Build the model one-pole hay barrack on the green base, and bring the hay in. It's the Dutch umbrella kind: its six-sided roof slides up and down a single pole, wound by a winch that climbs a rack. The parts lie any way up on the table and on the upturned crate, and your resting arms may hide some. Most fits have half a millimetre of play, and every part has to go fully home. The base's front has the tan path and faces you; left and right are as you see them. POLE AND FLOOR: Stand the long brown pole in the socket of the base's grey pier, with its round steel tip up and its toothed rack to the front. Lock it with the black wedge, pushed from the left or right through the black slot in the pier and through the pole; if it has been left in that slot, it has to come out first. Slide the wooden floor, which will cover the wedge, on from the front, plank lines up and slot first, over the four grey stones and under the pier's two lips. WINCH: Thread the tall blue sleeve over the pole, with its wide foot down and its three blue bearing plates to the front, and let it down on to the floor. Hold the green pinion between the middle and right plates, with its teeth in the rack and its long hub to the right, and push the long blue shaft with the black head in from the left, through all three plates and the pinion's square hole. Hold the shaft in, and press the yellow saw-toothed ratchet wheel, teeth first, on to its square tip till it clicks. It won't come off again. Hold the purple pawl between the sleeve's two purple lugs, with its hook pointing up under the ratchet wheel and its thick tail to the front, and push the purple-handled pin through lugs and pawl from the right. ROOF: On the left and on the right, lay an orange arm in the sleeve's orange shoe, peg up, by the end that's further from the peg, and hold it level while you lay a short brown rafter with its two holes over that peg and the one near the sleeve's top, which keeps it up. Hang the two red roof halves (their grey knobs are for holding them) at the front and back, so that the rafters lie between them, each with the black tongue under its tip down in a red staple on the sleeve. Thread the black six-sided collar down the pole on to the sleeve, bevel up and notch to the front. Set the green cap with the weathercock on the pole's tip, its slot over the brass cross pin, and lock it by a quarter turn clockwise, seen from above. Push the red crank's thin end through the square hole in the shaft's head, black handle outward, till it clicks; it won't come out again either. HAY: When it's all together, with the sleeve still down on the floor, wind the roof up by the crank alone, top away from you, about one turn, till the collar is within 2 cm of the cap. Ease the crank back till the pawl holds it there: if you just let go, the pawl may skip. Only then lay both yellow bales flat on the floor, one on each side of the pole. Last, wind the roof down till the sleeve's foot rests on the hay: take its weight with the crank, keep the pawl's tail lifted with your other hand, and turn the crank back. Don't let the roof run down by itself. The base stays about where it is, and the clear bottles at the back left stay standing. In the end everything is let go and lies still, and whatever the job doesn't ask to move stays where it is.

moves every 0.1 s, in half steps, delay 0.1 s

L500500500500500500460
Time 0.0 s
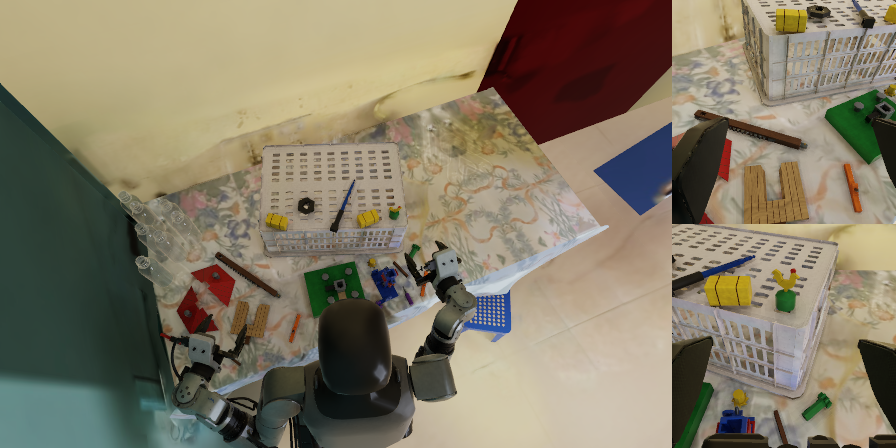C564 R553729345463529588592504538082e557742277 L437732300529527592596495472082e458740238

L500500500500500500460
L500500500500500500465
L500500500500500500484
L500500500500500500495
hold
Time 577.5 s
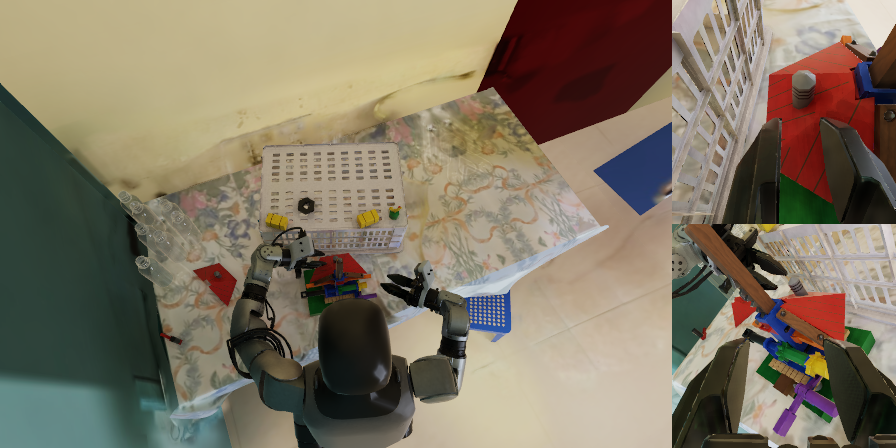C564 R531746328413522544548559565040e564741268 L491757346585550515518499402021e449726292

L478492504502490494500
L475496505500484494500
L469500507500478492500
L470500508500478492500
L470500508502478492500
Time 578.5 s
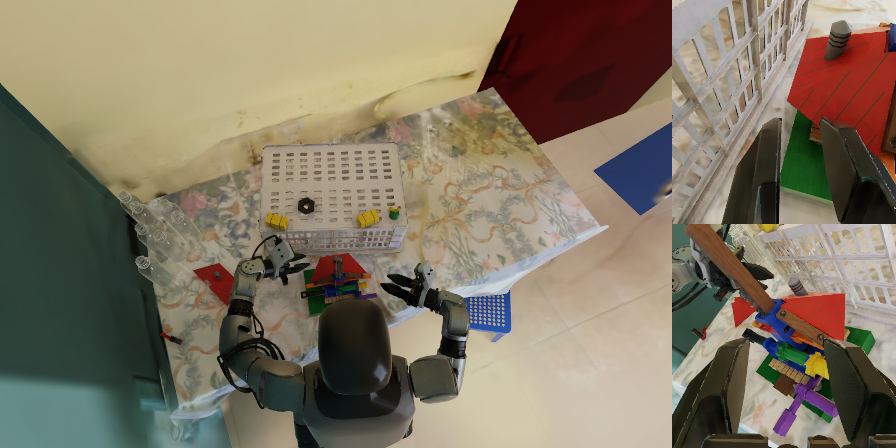C564 R531746328413522544548559565040e564741268 L479760347581545537544494410027e443729283

L467504504501476496508
L469504505503476497500
L468504503503476499500
L466504502503476499500
L466504502503474499500
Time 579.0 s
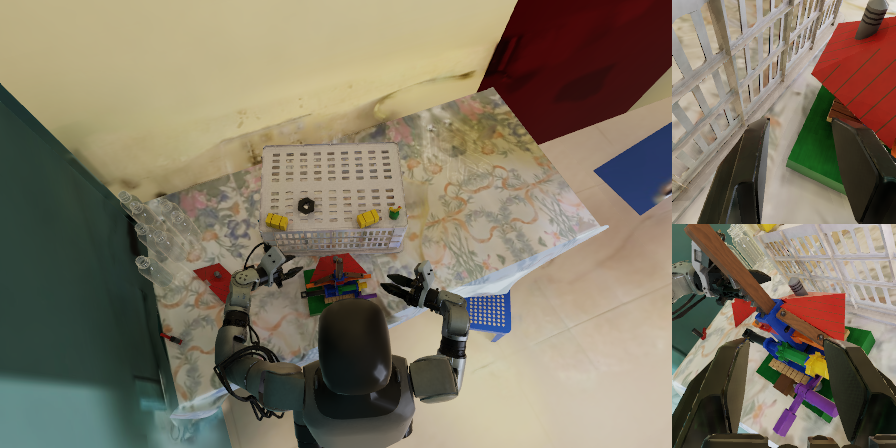C564 R531746328413522544548559565040e564741268 L472763346574545550559493420035e441730278

L468504501503476499500
L468504501502476501500
L466504500502474501500
L465506499501472503500
L471504499504478501500
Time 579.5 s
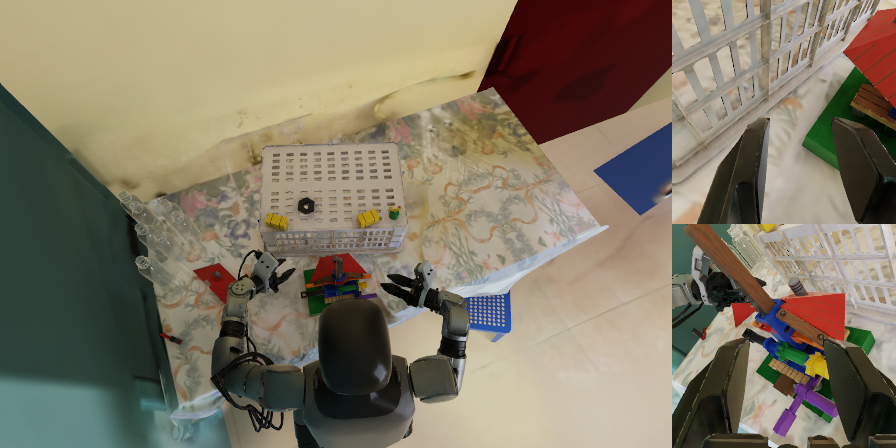C564 R531746328413522544548559565040e564741268 L466766346563546563573492432035e440731272

L469502499503478503500
L465504498503474503500
L463504497503472503500
L471500499504478501500
L473500500504478501500
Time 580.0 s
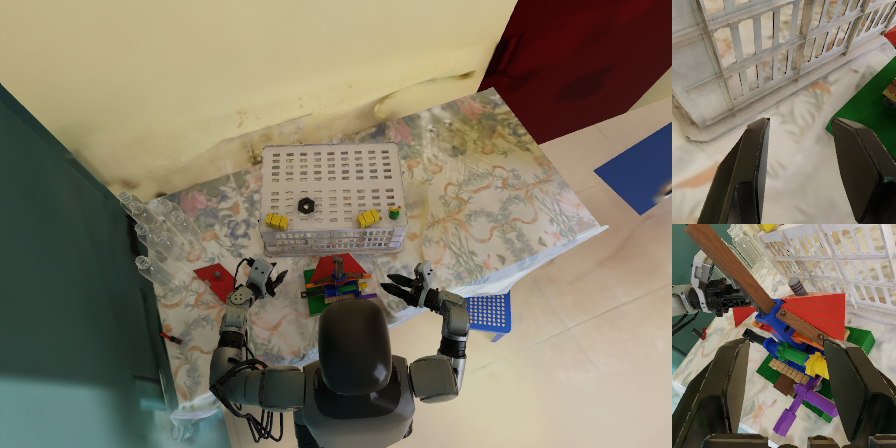C564 R531746328413522544548559565040e564741268 L460768345550547573584495446035e439732267

L470504497501474503500
L462506494501470504500
L473500498503480503500
L473500498503478503500
L468502496503474503500
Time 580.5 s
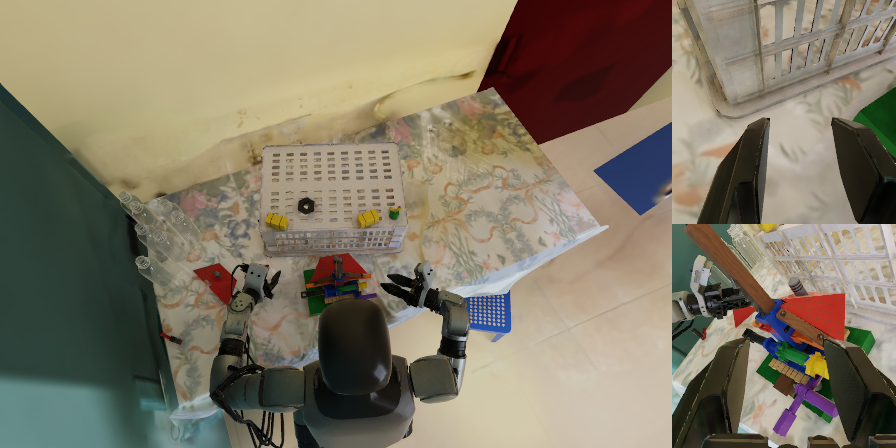C564 R531746328413522544548559565040e564741268 L455770344536547580592497460035e440733263

L460502494503470503500
L458500495503470503500
L458500495503470503500
L460500494501468504500
L470500495501478503500
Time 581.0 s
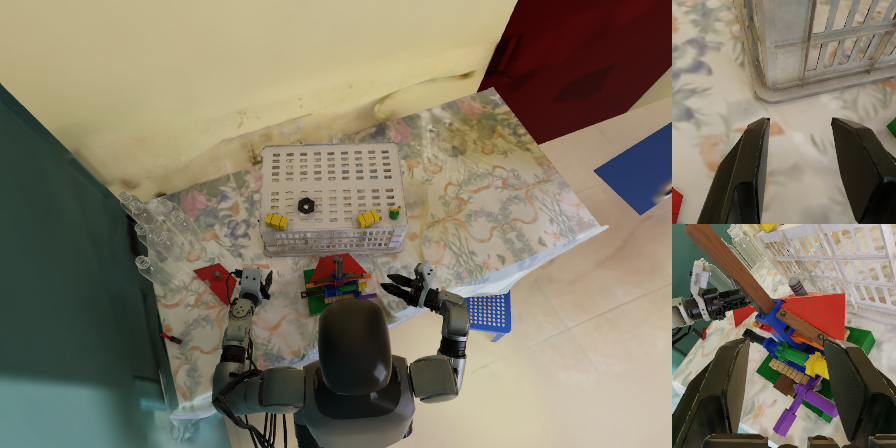C564 R531746328413522544548559565040e564741268 L447771344517547587598499481035e441735260

L470500495501480503500
L464500493503476503500
L459502491501470504500
L471498493501478503500
L469500492501478503500
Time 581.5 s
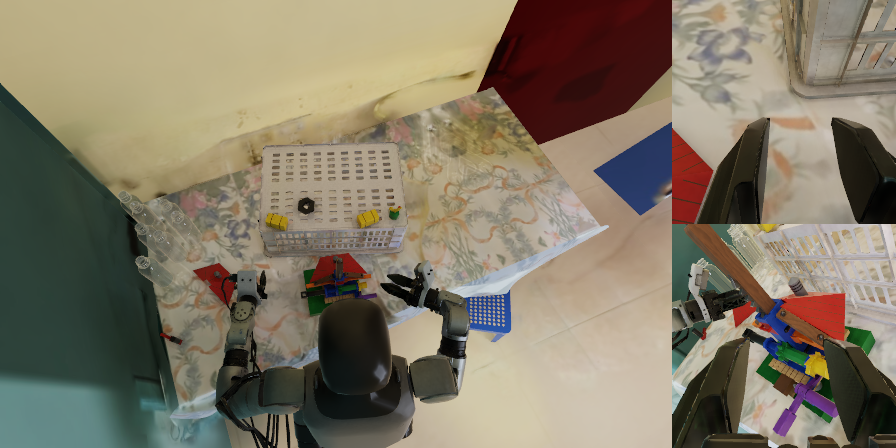C564 R531746328413522544548559565040e564741268 L442771343502547588600501498035e443736258

L463502491501474503500
L459502489501470504500
L469500491501480504500
L469500491501480503500
L464500489501474503500
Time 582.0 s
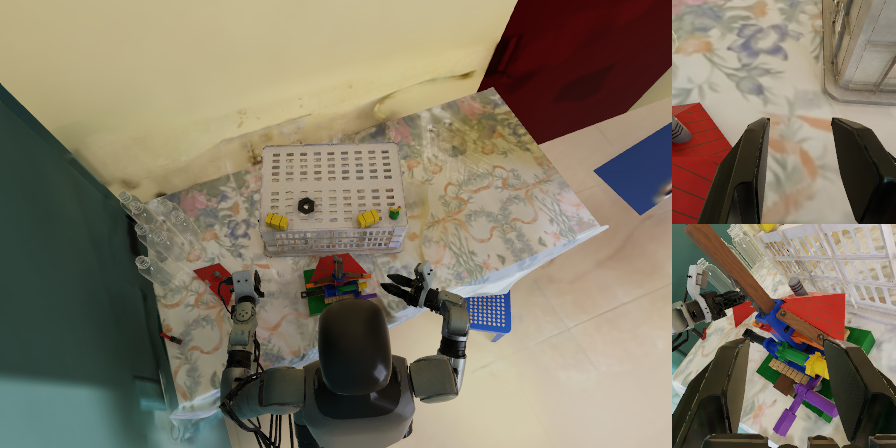C564 R531746328413522544548559565040e564741268 L436772343487546588599502514035e445738258

L458502487501468503500
L458502487499468502500
L460500488501470503500
L462500488501472503500
L469502491499478502500
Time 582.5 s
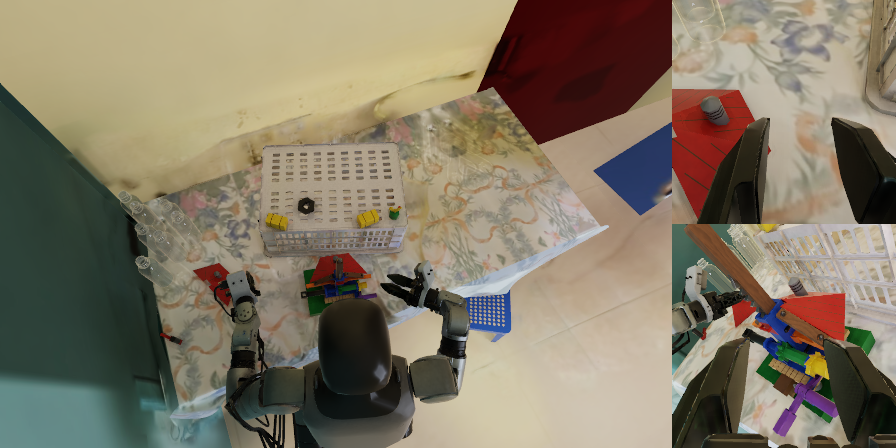C564 R531746328413522544548559565040e564741268 L429773341468546583594502535035e448740258

L471500491499478502500
L472504489500478500500
L473506487500478500500
L473504487499478502500
L476500490499482502500
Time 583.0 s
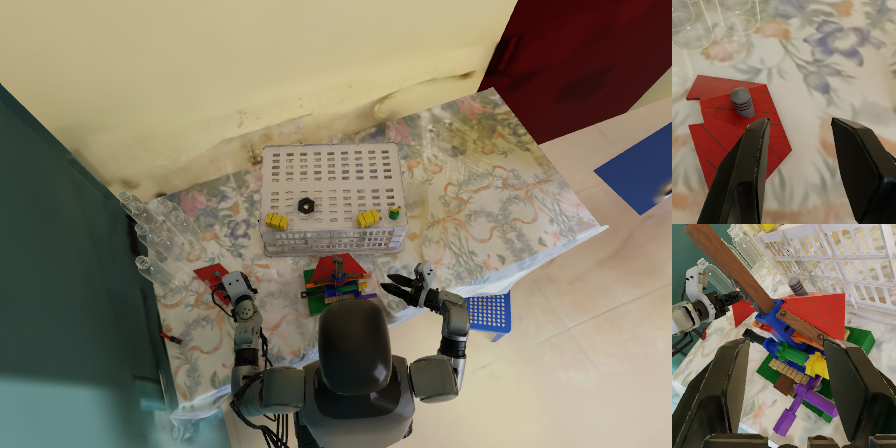C564 R531746328413522544548559565040e564741268 L425773340456546577587502549035e450742259

L478500491499484502500
L480504490500484500500
L481506488498482499500
L480504490500482500500
L482502490500484500500
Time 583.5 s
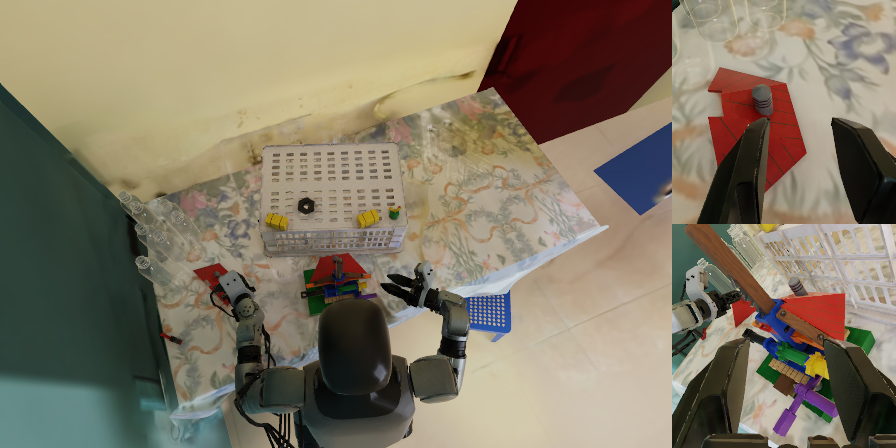C564 R531746328413522544548559565040e564741268 L422774339448547572581501558035e452743261

L483504488498484499500
L486500491499490502500
L488504492497488501500
L486506491498486499500
L484506491498482499500
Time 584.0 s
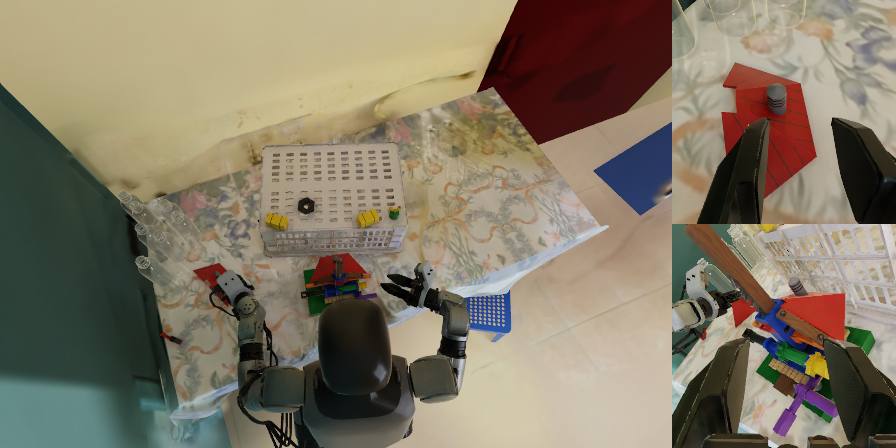C564 R531746328413522544548559565040e564741268 L420774339443548567576500565035e453743263

L483506488498482499500
L486506490498482499500
L486506490498480499500
L486506490498480499500
L486504490497486501500
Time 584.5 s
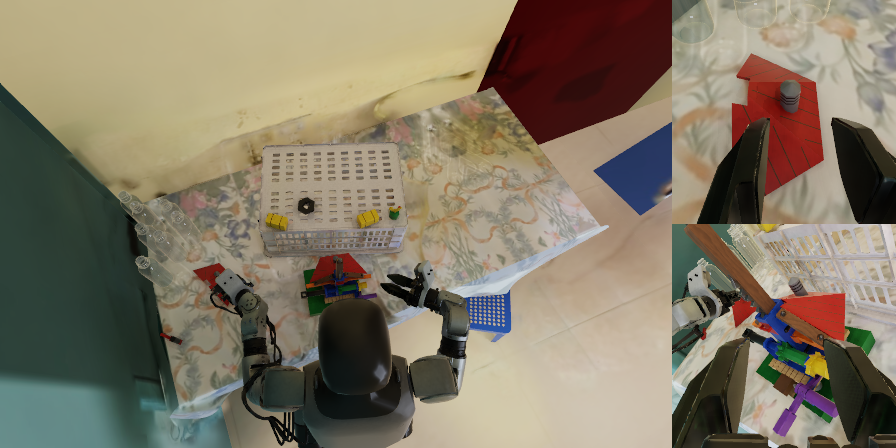C564 R531746328413522544548559565040e564741268 L418776338436550558566499575035e455744266

L490502491499492502500
L494500494
L495498494
L495498496
L495498496
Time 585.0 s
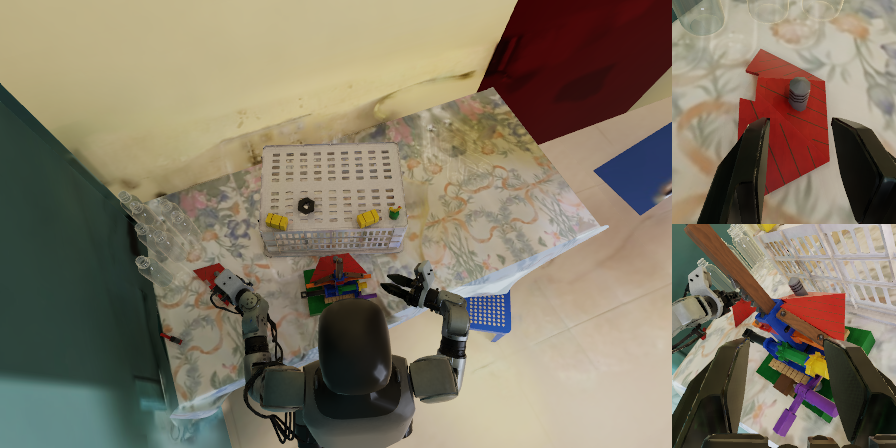C564 R531746328413522544548559565040e564741268 L418776337434551556564499577035e456745267

L495498496
L495498496
L495498496
L495498496
L497498497
L499500496
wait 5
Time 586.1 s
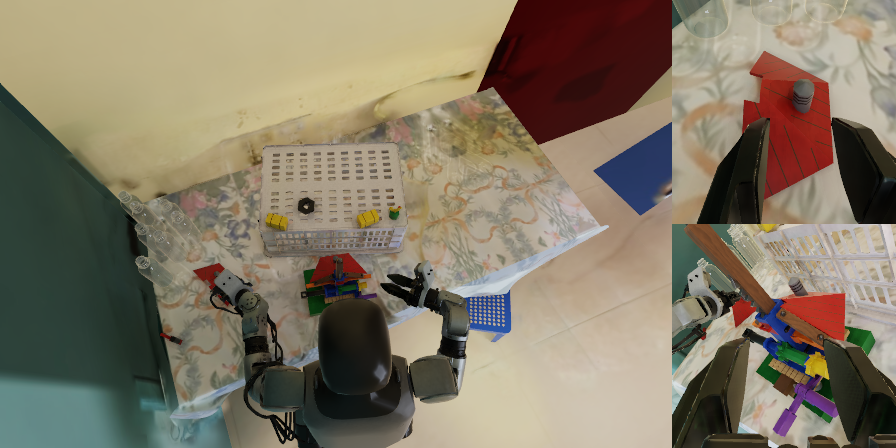C564 R531746328413522544548559565040e564741268 L417776337433550555564500577035e456745267

hold
hold
hold
L496504505e498498506
L488512513499502502500e497496516
L478522525497506501500e493492529
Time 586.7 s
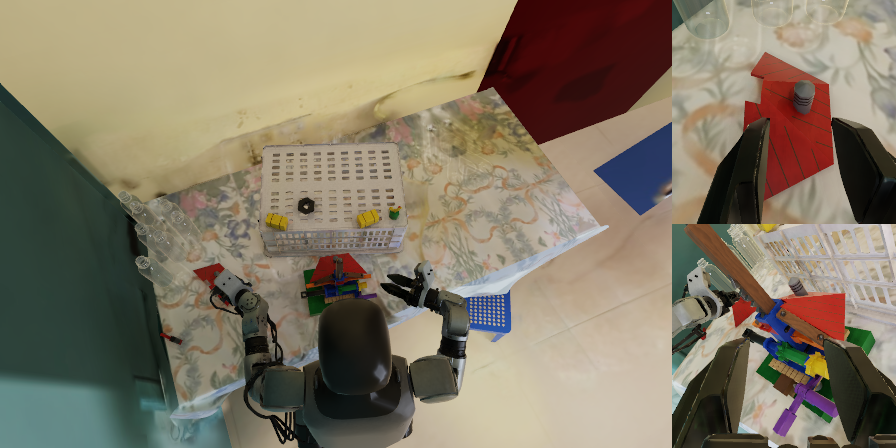C564 R531746328413522544548559565040e564741268 L416777337433550555563499577035e456744268

L472528531497508501500e492488539
L470530530497508501500e491486543
L470528522496506501500e493486537
L479518512e494488525
L488510505e496494511
